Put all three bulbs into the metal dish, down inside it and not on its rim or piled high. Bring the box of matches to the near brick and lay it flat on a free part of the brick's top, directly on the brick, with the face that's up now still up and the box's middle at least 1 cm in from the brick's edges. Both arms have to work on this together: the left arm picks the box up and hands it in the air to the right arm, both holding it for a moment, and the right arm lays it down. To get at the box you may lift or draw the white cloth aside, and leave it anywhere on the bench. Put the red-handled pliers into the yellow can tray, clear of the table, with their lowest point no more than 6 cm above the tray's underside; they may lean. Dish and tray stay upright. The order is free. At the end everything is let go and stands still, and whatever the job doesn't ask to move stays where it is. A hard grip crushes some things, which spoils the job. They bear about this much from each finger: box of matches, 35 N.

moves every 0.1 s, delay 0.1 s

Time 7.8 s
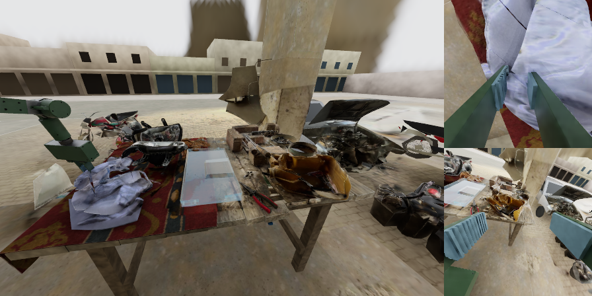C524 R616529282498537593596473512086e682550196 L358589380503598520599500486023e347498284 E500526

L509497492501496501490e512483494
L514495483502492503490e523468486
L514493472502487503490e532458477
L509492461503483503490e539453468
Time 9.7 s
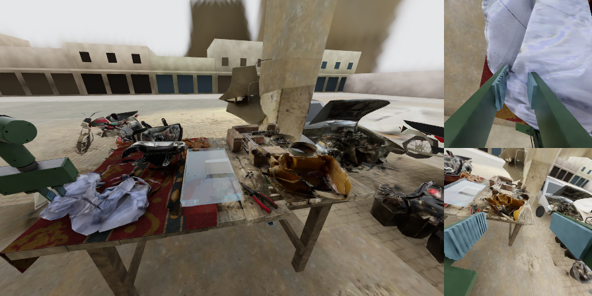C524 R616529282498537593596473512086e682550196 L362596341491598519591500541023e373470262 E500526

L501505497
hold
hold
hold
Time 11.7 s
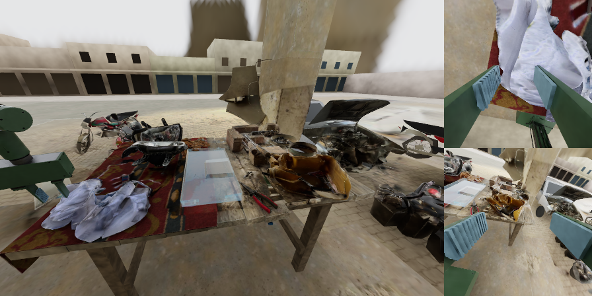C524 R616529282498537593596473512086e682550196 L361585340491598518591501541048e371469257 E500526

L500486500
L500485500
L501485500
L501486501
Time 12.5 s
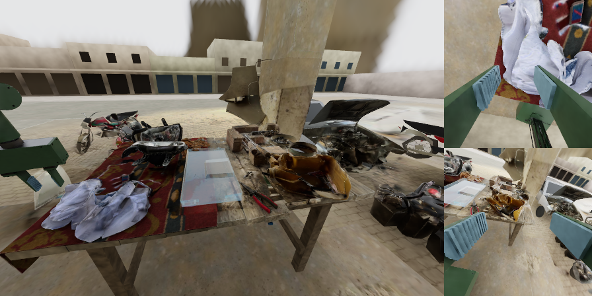C524 R616529282498537593596473512086e682550196 L362574341491598518591500541048e369469252 E500526

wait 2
L499501501e499500501
L498503503500500502500e498502504
L497507506500500505500e496504508
L497510510500500507500e494506513
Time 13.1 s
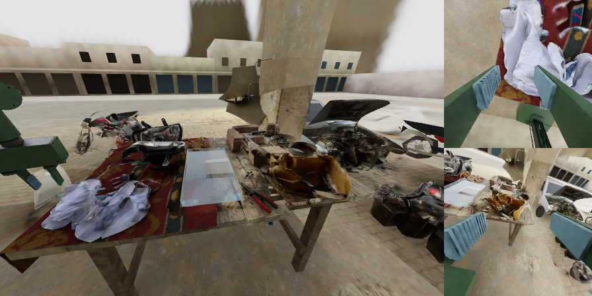C524 R616529282498537593596473512086e682550196 L361575342488597519591503541048e368470254 E500526

L497512514501501508500e492508516
L498514518502502508500e490509519
L501514522504502508500e489511521
L505514526506503508500e488513522
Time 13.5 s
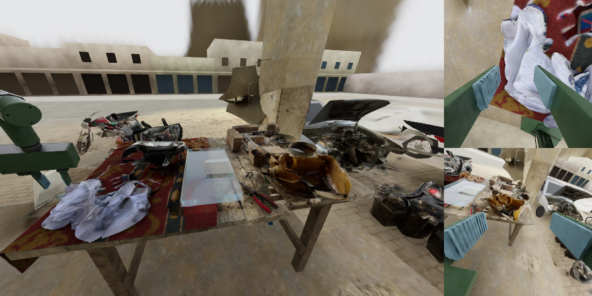C524 R616529282498537593596473512086e682551196 L360580350476594523590513541048e364474261 E500526

L510513530508504507500e487515523
L515512532509505505500e487516523
L521510533510505504500e487517522
L526509532511505502500e487517521
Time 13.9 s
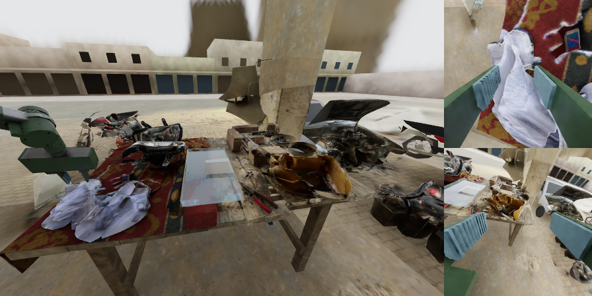C524 R616529282498537593596473512086e682551196 L366584363470588537591515538048e359480270 E500526

L529508529511506500500e488517519
L531505526511506498500e488516516
L531503522510506497500e489515514
L529502518509506496500e491514512
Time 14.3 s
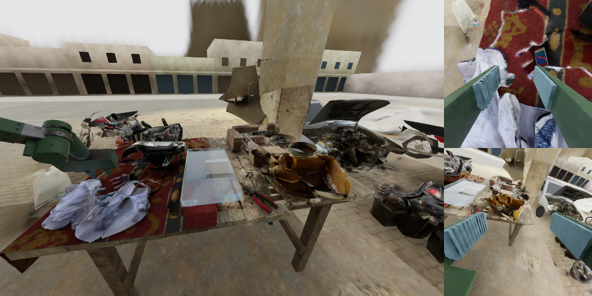C524 R616529282498537593596473512086e682551196 L379586375476581554594507532048e355486277 E500526

L525502514507505496500e493512510
L519501510505503497500e495509508
L511501505503501498500e497505505
L504501501e499502502
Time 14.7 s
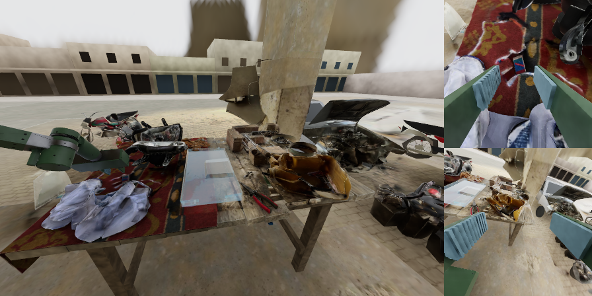C524 R616529282498537593596473512086e682551196 L387586379482577561596500528048e352490280 E500526

hold
hold
hold
hold
R500500500500500500460 L500505502
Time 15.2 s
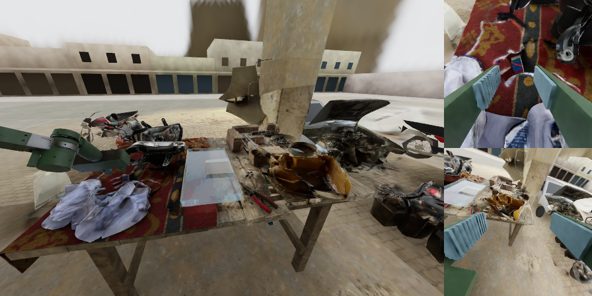C524 R616529282498537593596473512086e682551196 L387586379482577561596500528048e352491281 E500526

R500500500500500500460 L500510504
R500500500500500500474 L500512505
R500500500500500500492e504498512 L500513505
Re505498515 L499513505
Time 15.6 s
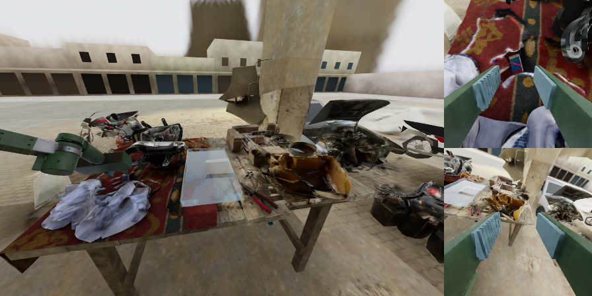C524 R616528281499537593596473512046e682550197 L388591381482577561596500528048e352493284 E500526

L499512504500499500500
L500507502
L500507502
L500508503
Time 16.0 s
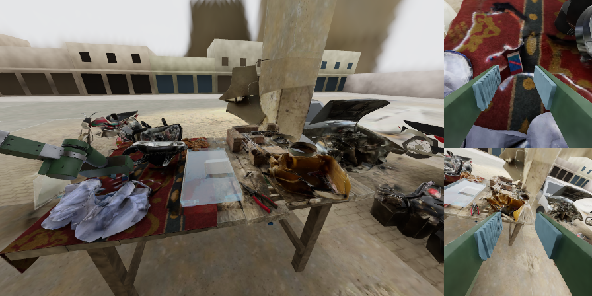C524 R616529282498537593596474512044e683550199 L388595382482577561596499529048e352495287 E500526

Re504498511 L500508503
Re504498511 L500507503
L500507503
L500507503
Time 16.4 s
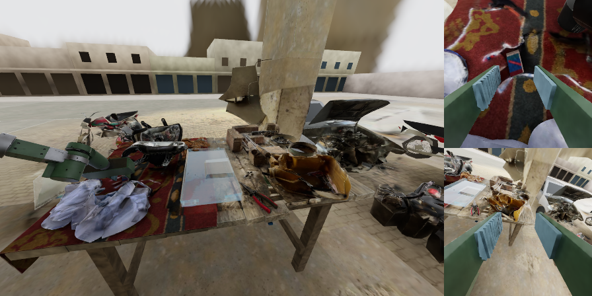C524 R616529282498537593596474513044e684549201 L387598384482577561596500529048e352497289 E500526

L500506502
L499505502
L499504502500499500500
L500504502
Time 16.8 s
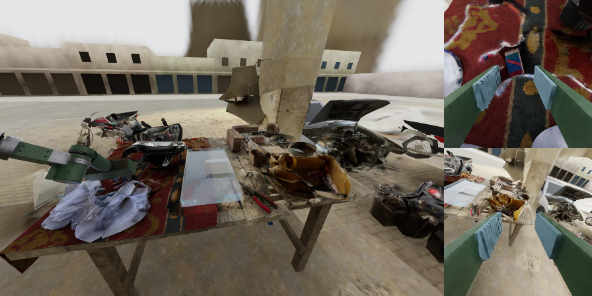C524 R616528282498537593596474512044e684549202 L387600385482577561596499530048e352498290 E500526

L500504502
Re502499506 L499504501
Re502499507 L499504501
L500502501
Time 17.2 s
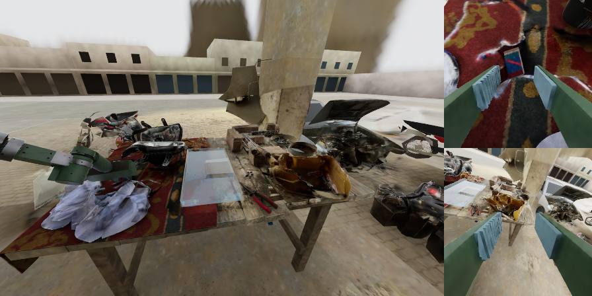C524 R616529282498537593596474512044e684549203 L387601385481577561596500530048e352499291 E500526

L500502501
L500503502
L500504502
L499504502
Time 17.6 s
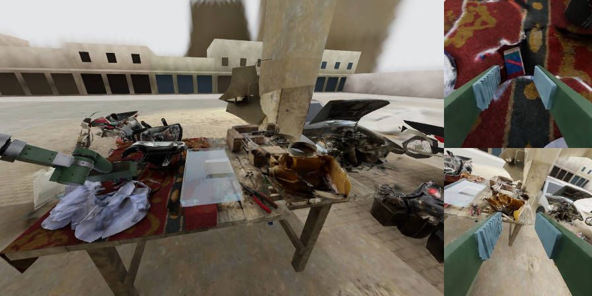C524 R616529282498537593596474512044e684549203 L387603386481577561595500530048e352500292 E500526

L499503501
L499503501
L500503502
L500502501
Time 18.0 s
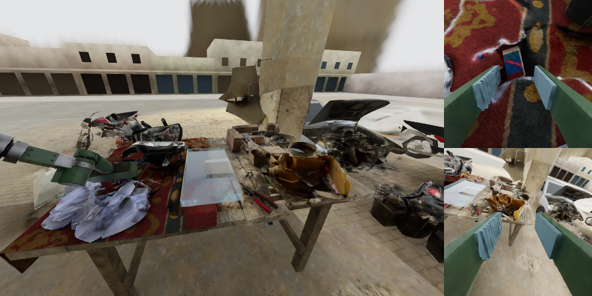C524 R616528282498537593596474512044e684549204 L386604387481577561595500530048e352500293 E500526

hold
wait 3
L500500500500500500494
L500500500500500500494
L500500500500500500488
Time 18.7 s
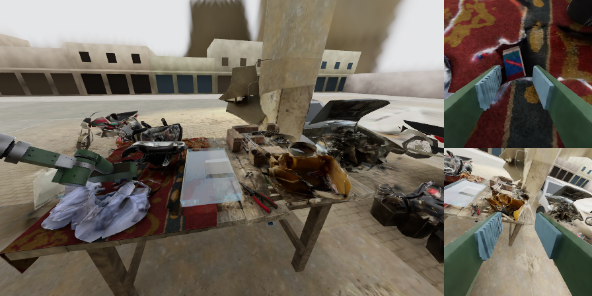C524 R616529282498537593596474512044e684549204 L386604387481577561595500530043e352501293 E500526

L500501500500500500488
L500500500500500500488
L500500500500500500488
L500500500500500500488
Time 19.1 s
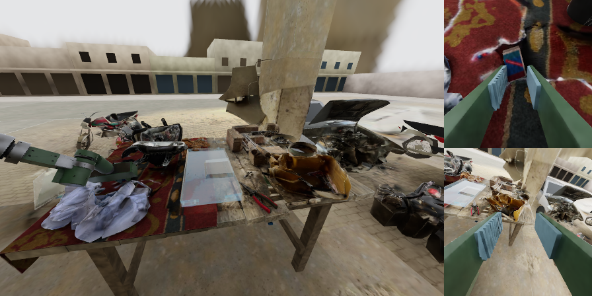C524 R616529282498537593596474512044e684549204 L386604387481577561595500530024e352501293 E500526

L500500500500500500490
L500500500500500500494
hold
hold
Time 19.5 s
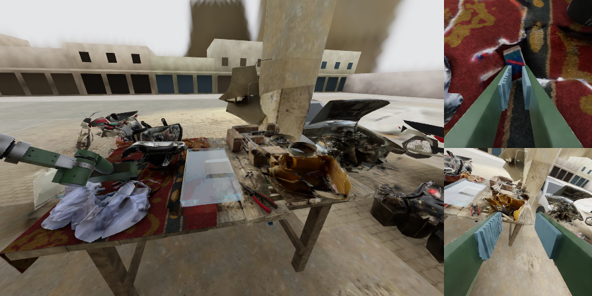C524 R616529282498537593596474512044e684549204 L386604387481577561595500530015e352501293 E500526

hold
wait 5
L500500500500500500527
L500500500500500500527
L500500500500500500513
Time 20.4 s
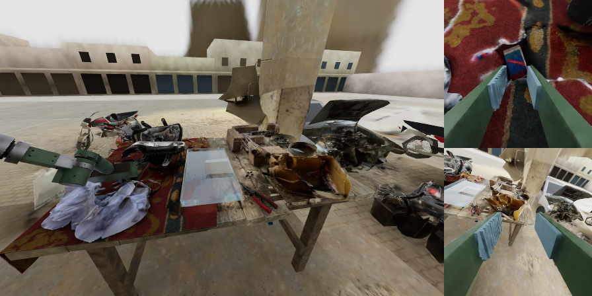C524 R616529282498537593596474512044e684549204 L386604387481577561595500530041e352501293 E500526

hold
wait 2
L499501502500498500500
L499501503500496500500
L499501503500496501500
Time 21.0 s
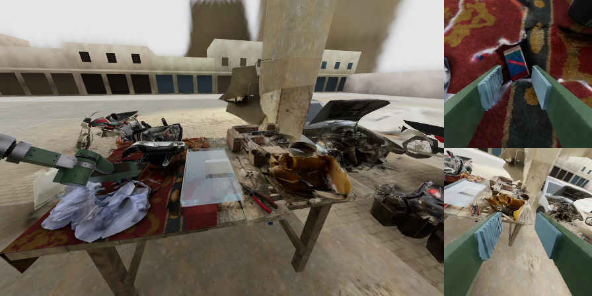C524 R616529282498537593596474512044e684549204 L386604387480577561595499532041e353501294 E500526

L498500504500496501500
L498500503500497500500
hold
hold
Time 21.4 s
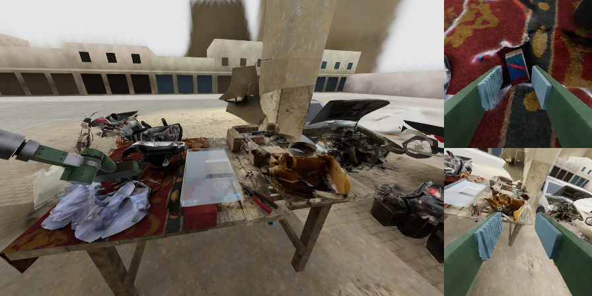C524 R616529282498537593596474512044e684549204 L386604389477577560593500536041e356500296 E500526

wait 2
L500501500500499500494
L500500500500499500494
L501500500500500500488
L500500500500500500488
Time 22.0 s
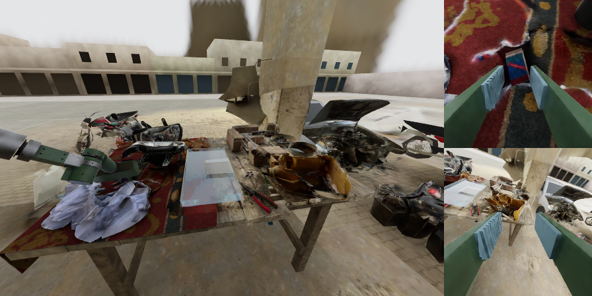C524 R616529282498537593596474512044e684549204 L386604388477577560593500537030e356500296 E500526

L500500500500500500488
L500500500500500500488
L500500500500500500490
L500500500500500500494
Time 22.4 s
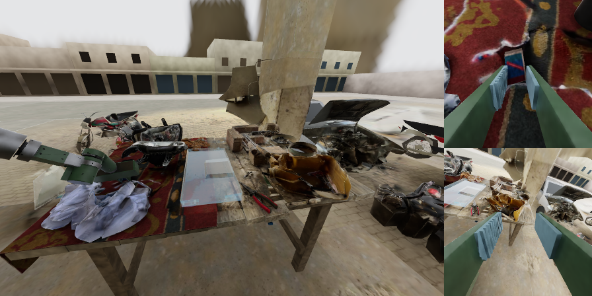C524 R616529282498537593596474512044e684549204 L386604388477577560593500537026e356500296 E500526

L500500500500500500494
L500500500500500500494
L500500500500500500504
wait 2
L500498500e499499499
L499494499499502500500e495499494
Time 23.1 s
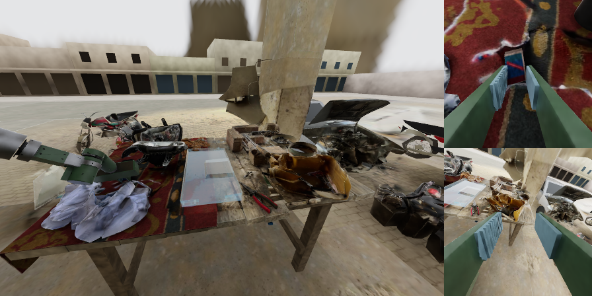C524 R616529282498537593596474512044e684549204 L386604388477577560593500537026e355500295 E500526

L497487497499504500500e488499488
L496480495499505500500e483499483
L496475494499507500500e480499479
L497473492499508499500e477500475
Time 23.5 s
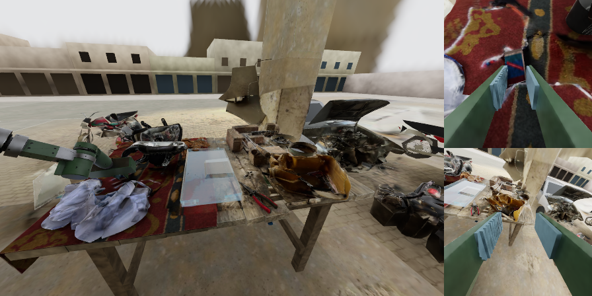C524 R616529282498537593596474512044e684549204 L385597387481578560596502528026e349500289 E500526

L498471491499509499500e475503473
L500469490500511499500e475505472
L501469488500512499500e475506472
L502469488501512499500e477508473
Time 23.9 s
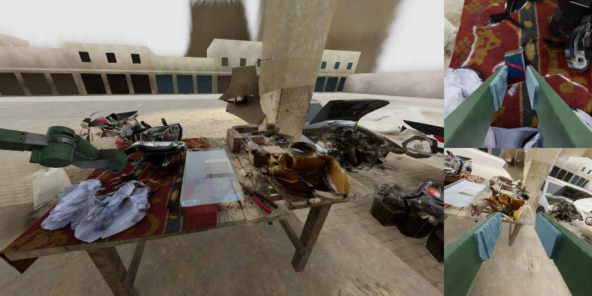C524 R616529282498537593596474512044e684549204 L384585382492579561599502512026e340501279 E500526

L504472488502512498500e479509475
L504475489502511499500e482510478
L504479491502509499500e485509483
L503485493501507499500e489507487
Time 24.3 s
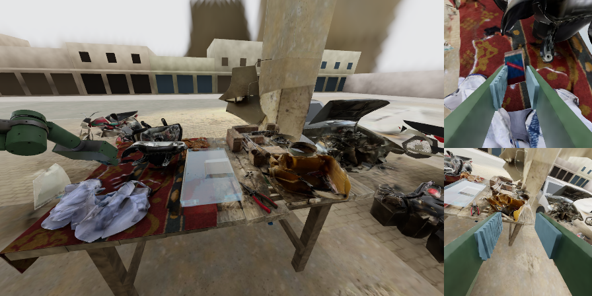C524 R616529282498537593596474512044e684549204 L386574378503578563600500495026e332504270 E500526

L501491495501504499500e494504492
L501496498e497502497
hold
hold
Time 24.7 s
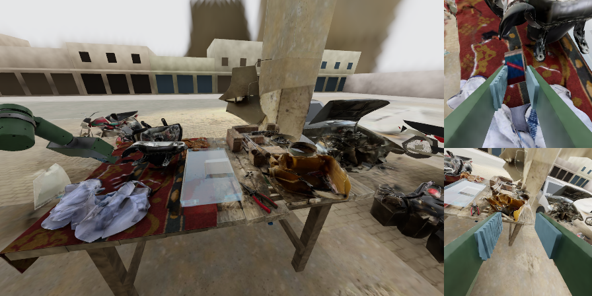C524 R616529282498537593596474512044e684549204 L387572377506577564600500491026e330506267 E500526

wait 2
L502499501500501501500e502498502
L510496502500504503500e506496506
L522493503499509504500e510493512
L535491503499513506500e515491517
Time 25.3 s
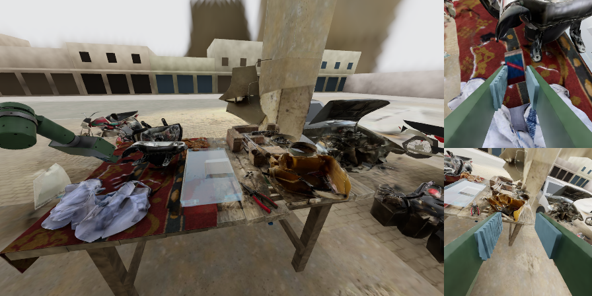C524 R616529282498537593596474512044e684549204 L391570377508577563599503484026e332504270 E500526

L548490502498517507500e520490523
L561490499498521508500e524491529
L573492495498524507500e528493533
L584495487496528506500e532495536
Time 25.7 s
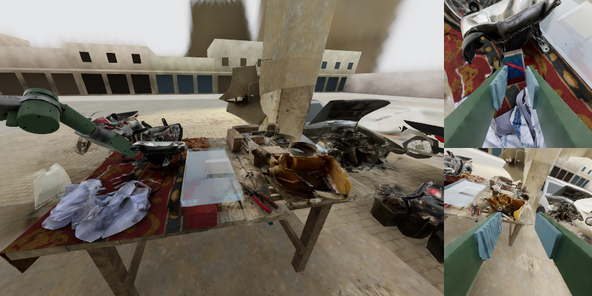C524 R616529282498537593596474512044e684549204 L416565377518580558588513455026e342501281 E500526

L593497478496532505500e534498539
L599499468496534503500e536503541
L600500457495535501500e537507541
L597499447494536499500e538511540
